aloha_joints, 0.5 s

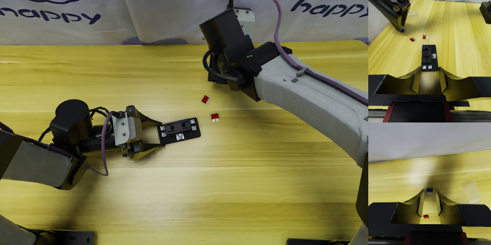R joints 34 122 84 -22 19 32, 421 -74 27, 57 -1 -82, -5 -100 -2, 33. L joints -19 113 20 67 57 22, 257 82 18, 20 -95 -24, -98 -21 0, 50. Camera 143 11 629, 23 2 -97, 3 -100 -1
[-0.326, 1.973, 0.348, 1.174, 0.989, 0.386, 0.58, 0.589, 2.122, 1.459, -0.393, 0.330, 0.552, 0.37]

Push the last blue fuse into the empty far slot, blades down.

[-0.332, 1.975, 0.341, 1.184, 0.959, 0.379, 0.40, 0.590, 2.120, 1.454, -0.379, 0.338, 0.555, 0.38]
